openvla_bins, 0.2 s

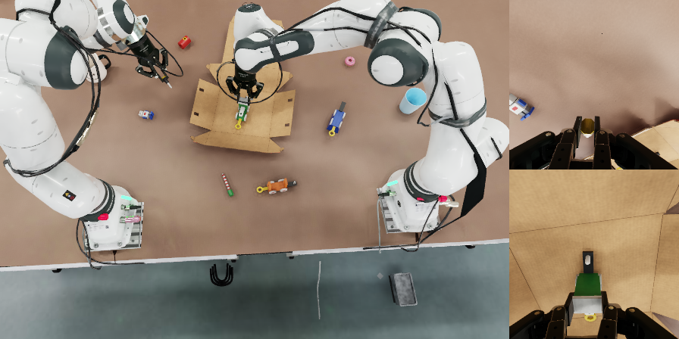R -41 -259 1215, -7 61 79, 97 23 -9, 38. L -347 -352 1220, 32 54 78, 76 -63 12, 20. Camera 1139, -1 -31 -95

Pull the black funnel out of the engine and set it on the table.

128 128 128 128 128 128 0 125 126 140 122 128 123 0
